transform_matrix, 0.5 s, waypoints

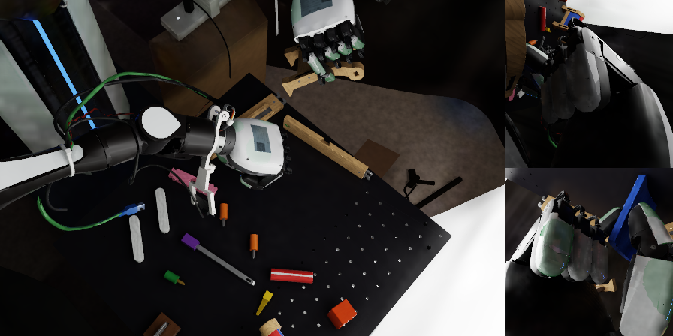R 376 86 44, -31 40 -86, -79 -61 0, 6, tips 39 87 67, 39 56 71, 24 75 5, 40 72 -8, 55 70 -20. L 398 253 179, 22 -24 -94, 59 -74 33, 14, tips 19 -91 79, 18 -50 80, 14 -73 18, 31 -73 7, 48 -74 -3. Camera 647 -201 913, -28 30 -91, 73 68 0
right matrix: 0.529 -0.790 -0.310 0.376 -0.682 -0.613 0.398 0.086 -0.504 0.001 -0.864 0.044; gripper: 0.006; thumb: 0.039 0.087 0.067; index: 0.039 0.056 0.071; middle: 0.024 0.075 0.005; ring: 0.040 0.072 -0.008; little: 0.055 0.070 -0.020
left matrix: 0.777 0.589 0.220 0.398 0.629 -0.738 -0.244 0.253 0.018 0.328 -0.944 0.179; gripper: 0.014; thumb: 0.019 -0.091 0.079; index: 0.018 -0.050 0.080; middle: 0.014 -0.073 0.018; ring: 0.031 -0.073 0.007; little: 0.048 -0.074 -0.003

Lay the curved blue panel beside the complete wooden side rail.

right matrix: 0.529 -0.790 -0.311 0.375 -0.683 -0.614 0.396 0.087 -0.503 0.003 -0.864 0.042; gripper: 0.024; thumb: 0.039 0.090 0.068; index: 0.039 0.053 0.072
left matrix: 0.778 0.588 0.220 0.397 0.628 -0.739 -0.245 0.252 0.018 0.328 -0.944 0.179; gripper: 0.000; thumb: 0.019 -0.092 0.079
